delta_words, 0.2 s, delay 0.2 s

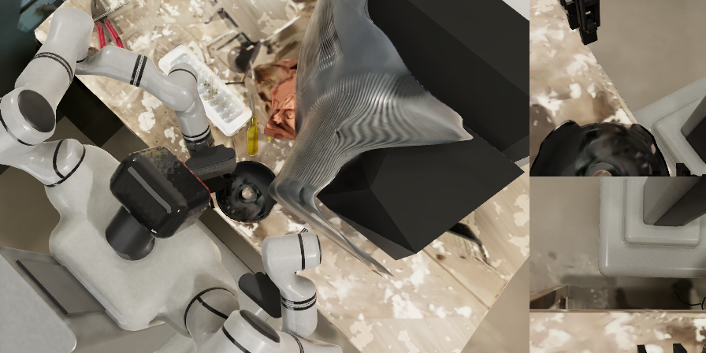R 33 1248 80, -5 100 4, -75 -6 65, 31. L -106 1309 206, 15 82 -55, -96 -2 -29, 21. Camera 1345, 0 98 20, 100 0 0

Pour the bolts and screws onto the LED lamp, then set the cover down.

R tipaway 0 open 1 L left 1 up 19 away 6 tipaway 0 open 7
